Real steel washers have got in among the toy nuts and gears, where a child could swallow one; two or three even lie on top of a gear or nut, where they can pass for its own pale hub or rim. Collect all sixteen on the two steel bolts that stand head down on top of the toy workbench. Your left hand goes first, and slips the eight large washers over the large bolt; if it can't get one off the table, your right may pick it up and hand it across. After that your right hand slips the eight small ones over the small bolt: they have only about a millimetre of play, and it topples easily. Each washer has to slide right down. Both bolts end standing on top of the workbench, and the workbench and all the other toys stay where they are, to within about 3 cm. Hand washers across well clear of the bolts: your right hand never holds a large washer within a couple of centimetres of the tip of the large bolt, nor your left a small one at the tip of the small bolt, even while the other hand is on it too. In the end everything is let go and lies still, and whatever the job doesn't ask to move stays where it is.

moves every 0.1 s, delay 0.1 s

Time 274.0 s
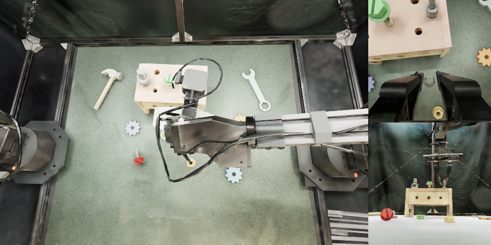C576 R495627285503592539402495517018 L404603265517598499502501600049

R513431536485504511490
R514455558488504510490
R514475571492504509490
R511492566496504507490
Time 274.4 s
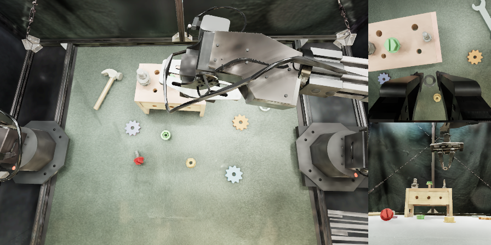C576 R500610297496598522403491521018 L404603265517598499502501600049

R508499556499503506490
R502504536501501504490
R499509523502500503490
R498509512
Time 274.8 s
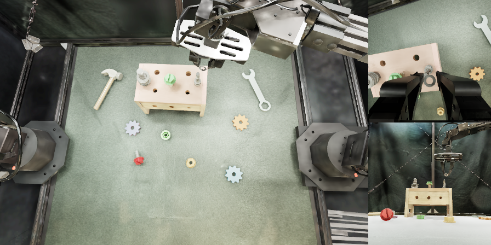C576 R503611313492598519404488524018 L404603265517598499502501600049

R499508508
R500503506
R500500506
R500498506
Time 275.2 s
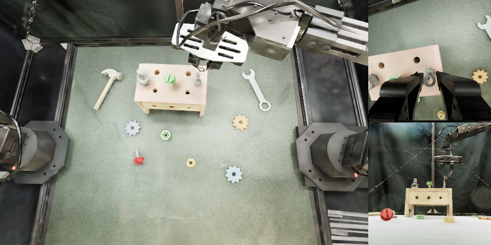C576 R503614314492598519404487523018 L404603265517598499502501600049

R500497506
R500497506
R500497506
R500497505
R500498504
R500498502
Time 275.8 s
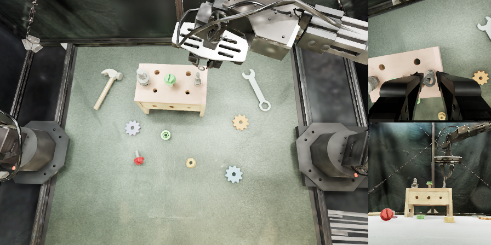C576 R503615315491598520404487524018 L404603265517598499502501600049

R500498501
R500498501
R500498500
R500498500
hold
hold
R500498500
R500498500
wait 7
R498502498
R496505497499499499490
R496506496
R495508496
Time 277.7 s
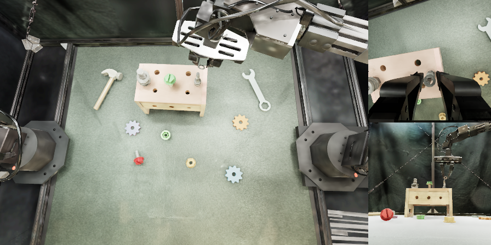C576 R503614316491598520404486524018 L404603265517598499502501600049

R496508497
R496507497
R497506497
R497506497
R497506497
R497506497
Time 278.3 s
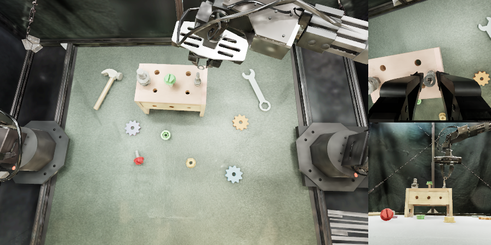C576 R502615316491598520404486524018 L404603265517598499502501600049

R497504496
R498502497
R498501498
hold
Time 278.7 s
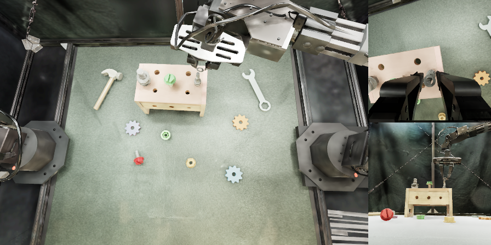C576 R502616315492598519404487523018 L404603265517598499502501600049

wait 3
R499500500
R498501499500499500490
R498502498
R498501497
R498501498
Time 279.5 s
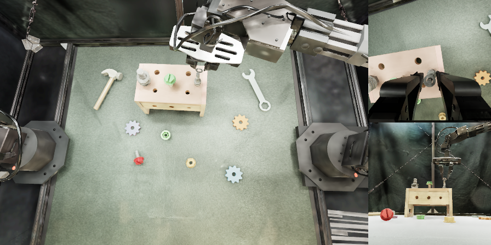C576 R501616314492598519403487523018 L404603265517598499502501600049

R498501498
R499501498500499500490
R499501498
R499502497
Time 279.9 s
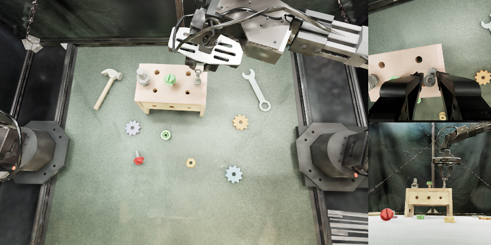C576 R500617314491598519403487522018 L404603265517598499502501600049

R499503497500498499490
R499503496
R500503498501498498490
R501502498503497497490
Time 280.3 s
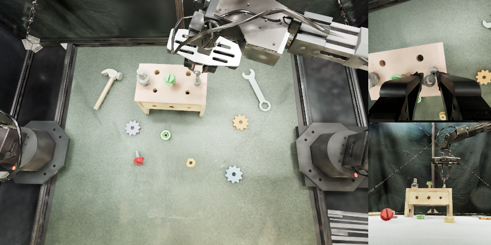C576 R500617313491598519403487521018 L404603265517598499502501600049

R501502498505496496490
R501502499507495494490
R501502499508494493490
R501502500509494493490
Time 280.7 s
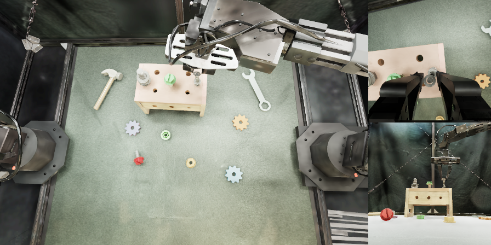C576 R500618313495596526402491516018 L404603265517598499502501600049

R501501500510494493490
R501501501511493492490
R502502501510494491490
R502504502509495492490
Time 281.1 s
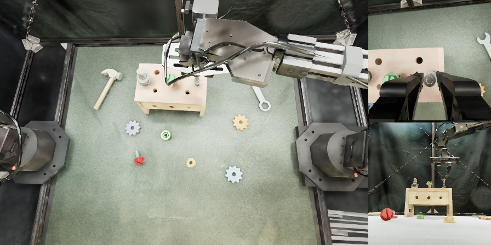C576 R499618312501593537400498508018 L404603265517598499502501600049

R502504503508496492490
R502505503507497493490
R503506502506497493490
R502507502504497494490
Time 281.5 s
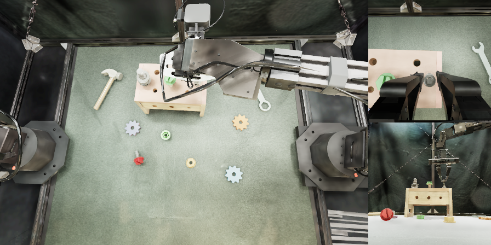C576 R500619313506590544400504504018 L404603265517598499502501600049

R502509501503498494490
R503508502502499495490
R503507501502499495490
R502508501502498495490
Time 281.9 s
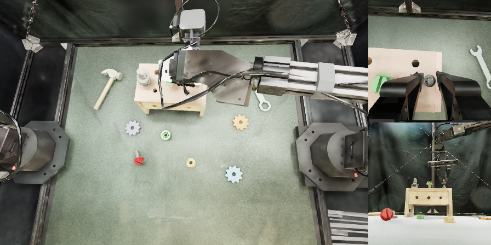C576 R500622313510588546401510502018 L404603265517598499502501600049

R502506501502499495490
R502503501502499497490
R502501501
hold
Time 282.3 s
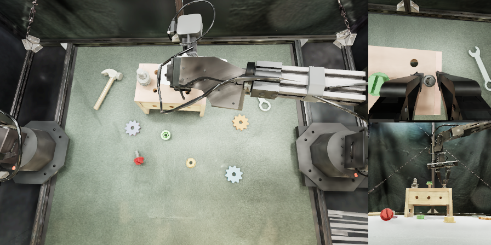C576 R500624313512587548401513502018 L404603265517598499502501600049

R502500501
R502500501
R502500500
R502500500
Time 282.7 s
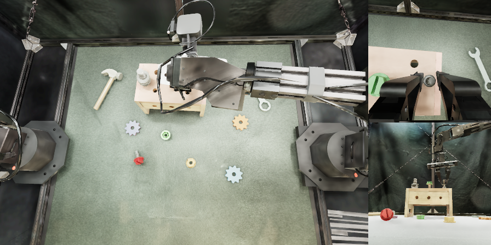C576 R500624314512587548401513501018 L404603265517598499502501600049

hold
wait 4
R500500500500500500515
R500500500500500500515
R500500500500500500511
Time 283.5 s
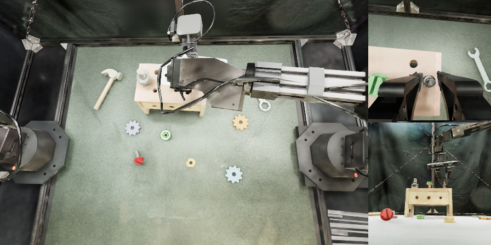C576 R500624314513587548401514501030 L404603265517598499502501600049

hold
hold
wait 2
R500491497
R500482495
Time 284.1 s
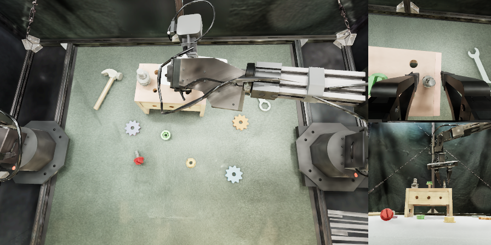C576 R501624313514586548401515501031 L404603265517598499502501600049

R502467479499497501500
R505456464497494502500
R513463446491480501500
R519474435485467501500
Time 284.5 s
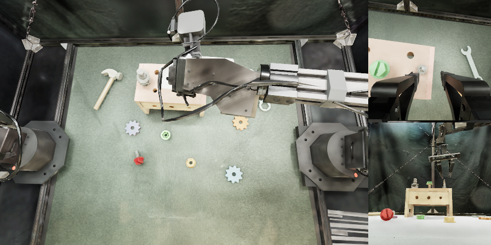C576 R503613303510588546402516491031 L404603265517598499502501600049

R530485437481460500500
R537491442480457500500
R548493462481461500500
R556493479483465500500
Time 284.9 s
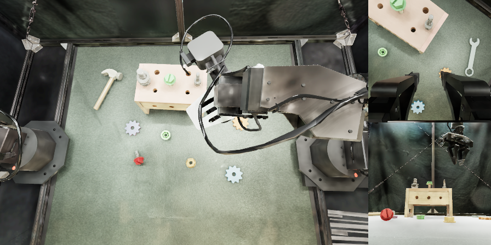C576 R514608284493596528418511444031 L404603265517598499502501600049

R548495495488479500500
R537497504492492500500
R523500504496498499500
R516502503
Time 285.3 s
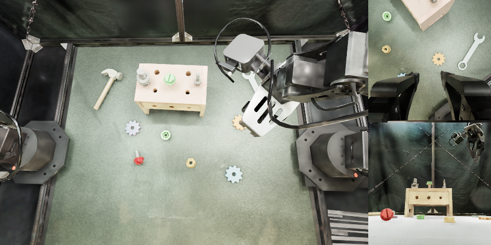C576 R531604281487598513436502424031 L404603265517598499502501600049

R507503502
R502504502
R499504501
R499504501
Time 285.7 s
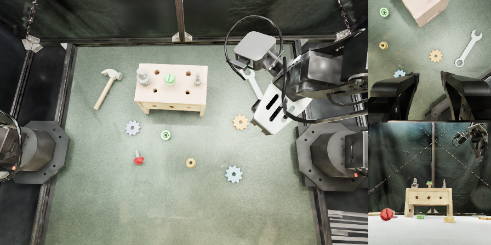C576 R533604281487598513436502423031 L404603265517598499502501600049

R498504501
R498504501
R498504501
R499503501
R499502500
hold
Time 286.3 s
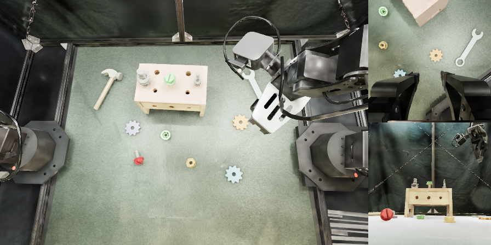C576 R533605281488599512435501424031 L404603265517598499502501600049

hold
hold
hold
hold
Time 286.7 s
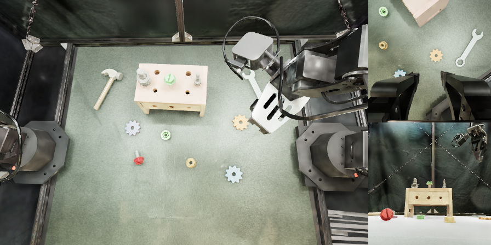C576 R533605281488599512435501424031 L404603265517598499502501600049

hold
hold
hold
hold
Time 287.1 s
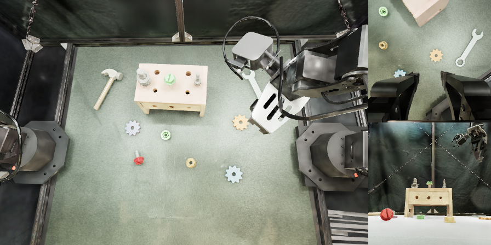C576 R533605281488599512435501424031 L404603265517598499502501600049

hold
hold
hold
hold
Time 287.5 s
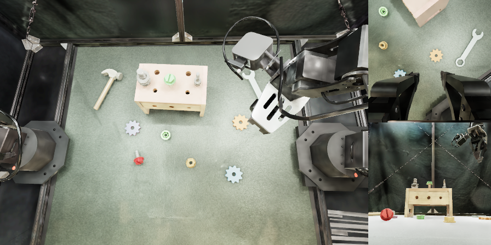C576 R533605281488599512435501424031 L404603265517598499502501600049

done
